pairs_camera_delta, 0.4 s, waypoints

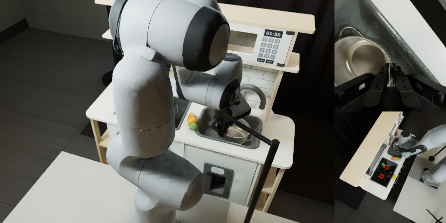R 208 77 1073, 7 73 68, -87 37 -31, 7. Camera 822, 0 -75 -66

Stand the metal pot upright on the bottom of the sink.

position x=+0 y=+6 z=-3 rotation rx=+0.2 ry=+0.5 rz=+0.2 grip=-3
